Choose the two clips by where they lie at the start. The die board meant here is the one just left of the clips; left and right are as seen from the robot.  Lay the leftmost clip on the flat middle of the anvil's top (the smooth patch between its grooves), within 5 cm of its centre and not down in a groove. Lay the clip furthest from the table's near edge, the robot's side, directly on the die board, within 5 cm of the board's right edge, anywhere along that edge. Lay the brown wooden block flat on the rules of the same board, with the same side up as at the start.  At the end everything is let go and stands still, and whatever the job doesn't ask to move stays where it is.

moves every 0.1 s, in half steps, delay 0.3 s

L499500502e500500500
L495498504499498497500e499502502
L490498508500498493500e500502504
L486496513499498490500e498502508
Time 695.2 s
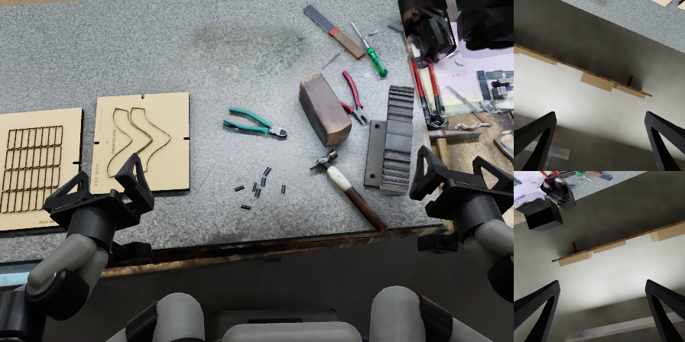C568 R569657322495536593404472506089e613703240 L444656317498535594408535485089e410705232

L481494517499496486500e498504511
L476492521498496483500e496504514
L471494525499496481500e497506517
L468494527499494478500e496506519
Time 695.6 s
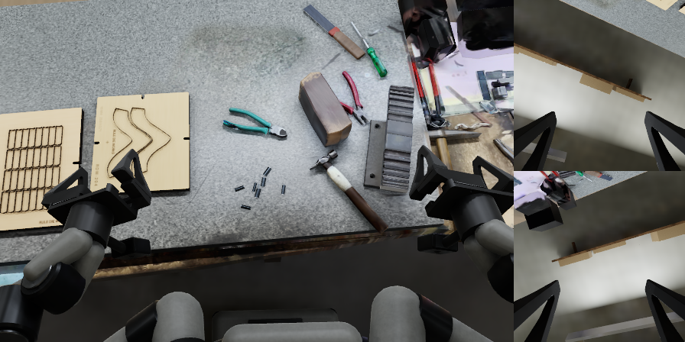C568 R569657322495536593404472506089e613703240 L443656320500537593409539485089e410705233

L468494530497494477500e497504521
L468494535496494475500e495502525
L468498539495494474500e495504529
L469500542494496471500e495504532
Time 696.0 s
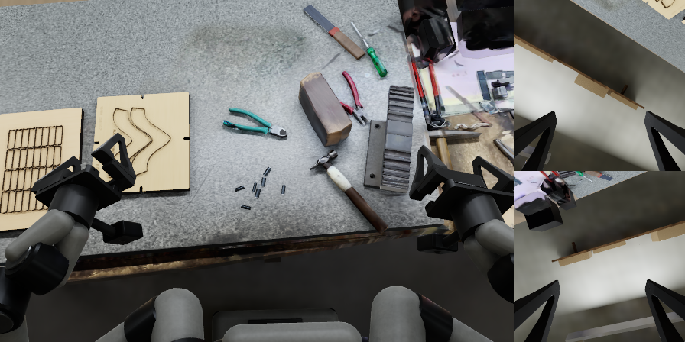C568 R569657322495536593404472506089e613703240 L438656325503539592415550482089e409706236

L471502546494496471500e495504532
L473504549492496470500e496502535
L480508553489496471500e496500539
L487510555488498470500e497498540
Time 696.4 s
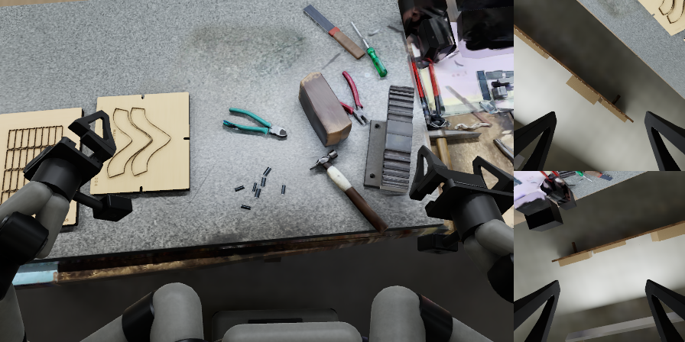C568 R569657322495536593404472506089e613703240 L432657334509543590427564477089e408706242

L495514557488498470500e498498543
L500518560485498470500e500498544
L510520559483500474500e501494547
L519522559483502474500e502492548
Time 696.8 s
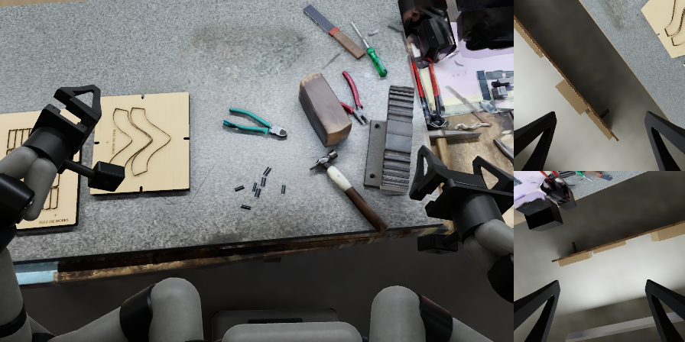C568 R569657322495536593404472506089e613703240 L430661345518548586442576469089e407706250

L530524559482502476500e502490548
L540528558478504478500e504488549
L549528554479504481500e506484550
L557530549477504484500e508484549
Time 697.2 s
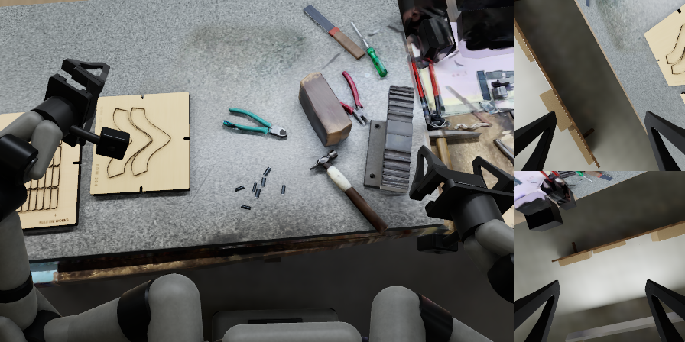C568 R569657322495536593404472506089e613703240 L434668360530556577459580457089e407705260

L569534545476506486500e511480548
L575534539474506489500e512478547
L580536530475506492500e513476545
L584538523476508498500e514474543
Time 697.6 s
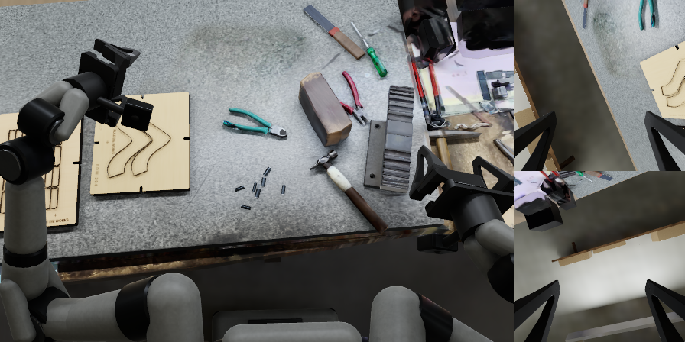C568 R569657322495536593404472506089e613703240 L444676369539564566465577446089e408702268

L588542516475508499500e517472542
L588544508475506504500e518470541
L586544499475506506500e518470536
L581546492476508509500e519468534
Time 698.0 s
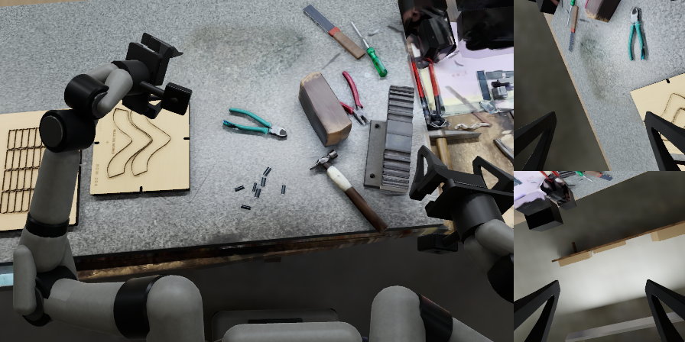C568 R569657322495536593404472506089e613703240 L463688375545575547465564432089e411696278

L575548486477506512500e520468530
L570550479480506514500e519468527
L565548473481506517500e520468525
L554550471483504518500e519468523
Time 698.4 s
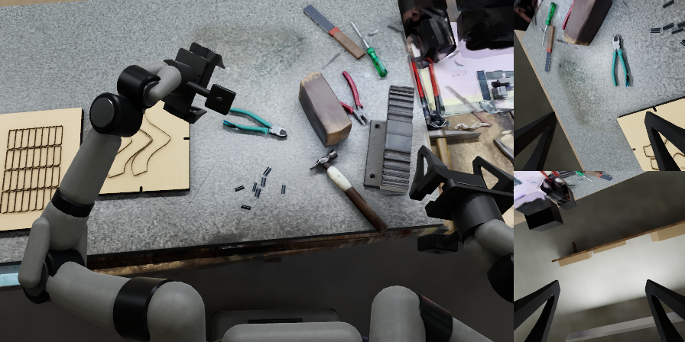C568 R569657322495536593404472506089e613703240 L477699374543584532459550424089e415691284

L546550469484502519500e520468521
L538548467486502520500e519468518
L528546468488502521500e519470516
L521542468490502522500e520472514
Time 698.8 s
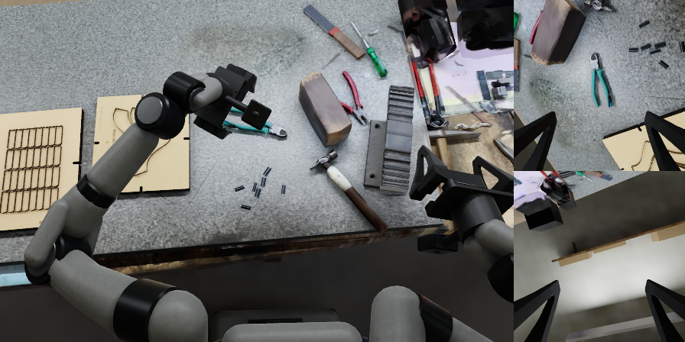C568 R569657322495536593404472506089e613703240 L489711368533593518451533419089e418685288

L514542469490502522500e518474513
L511538469491502520500e517474510
L504532473494500518500e514476508
L501528475495500516500e511480504
